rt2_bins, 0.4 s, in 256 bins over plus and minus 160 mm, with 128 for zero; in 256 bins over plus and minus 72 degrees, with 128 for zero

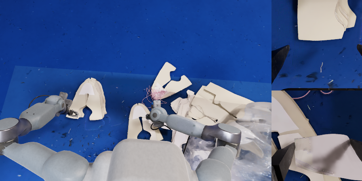R 361 -99 73, 17 -4 -98, 7 -100 6, 88. L 332 481 71, 0 0 -100, -13 -99 0, 100. Camera 61 27 1447, 33 2 -94, 7 -100 1

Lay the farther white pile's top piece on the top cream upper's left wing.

0 117 154 126 130 130 91 45 128 128 128 128 128 128 0
